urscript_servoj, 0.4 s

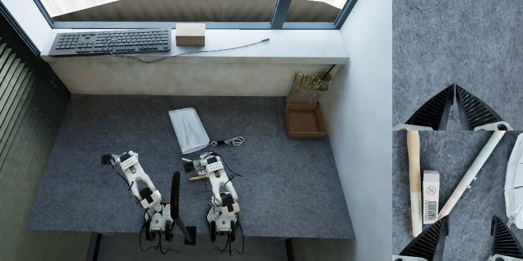R joints -17 -28 43 55 5, 183 -56 58, 32 9 -94, 88 33 33, 36. L joints -36 -18 24 70 -31, 167 223 79, 21 12 -97, 98 1 21, 0. Camera -154 -37 927, 48 2 -88, 1 -100 -2
servoj([-0.3005, -0.4865, 0.7553, 0.9610, 0.0835]) # right
rq_move(175) # right
servoj([-0.6302, -0.3196, 0.4273, 1.2262, -0.5376]) # left
rq_move(255) # left

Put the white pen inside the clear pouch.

servoj([-0.0928, -0.4093, 0.6453, 1.3197, 0.1565]) # right
rq_move(216) # right
servoj([-0.6299, -0.3474, 0.4112, 1.2265, -0.5383]) # left
